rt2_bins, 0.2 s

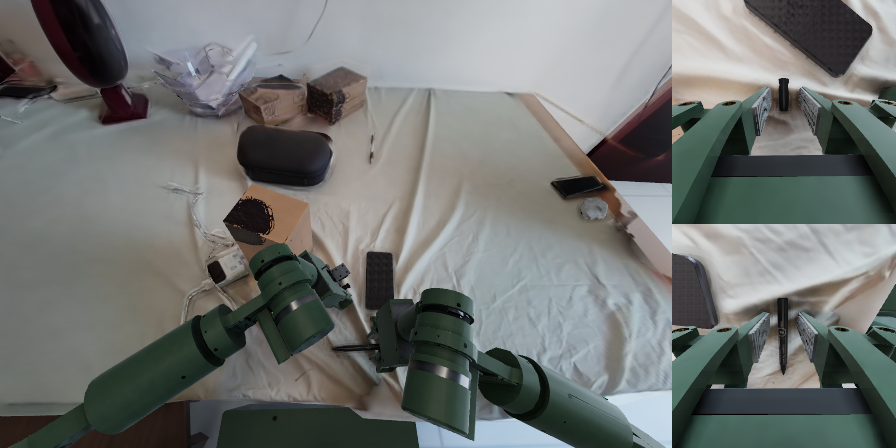R 358 -122 19, 0 6 -100, -100 -3 0, 34. L 488 -51 22, 20 -31 -93, -85 -53 0, 36. Camera 291 -10 639, 53 -4 -84, -2 -100 4

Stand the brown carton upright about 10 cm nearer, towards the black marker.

0 129 129 147 128 128 128 149 121 138 157 128 127 127 148
